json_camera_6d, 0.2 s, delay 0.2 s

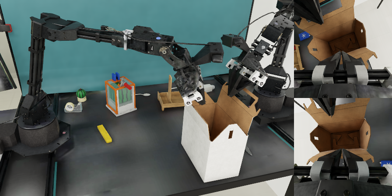R 260 -17 800, -51 83 24, -18 -37 91, 0. L 163 9 756, 55 68 48, -8 62 -78, 0. Camera 627, 0 -87 -49
{"right": {"position": [0.260, -0.017, 0.800], "rotation": [-0.844, -0.420, -0.334, -0.178, -0.368, 0.913], "gripper": 0.000}, "left": {"position": [0.163, 0.009, 0.756], "rotation": [0.830, -0.392, -0.397, -0.084, 0.616, -0.783], "gripper": 0.000}}

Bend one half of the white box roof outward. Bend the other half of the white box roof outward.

{"right": {"position": [0.293, 0.004, 0.823], "rotation": [-0.836, -0.430, -0.341, -0.184, -0.366, 0.912], "gripper": 0.000}, "left": {"position": [0.126, 0.039, 0.758], "rotation": [0.820, -0.402, -0.408, -0.090, 0.613, -0.785], "gripper": 0.000}}
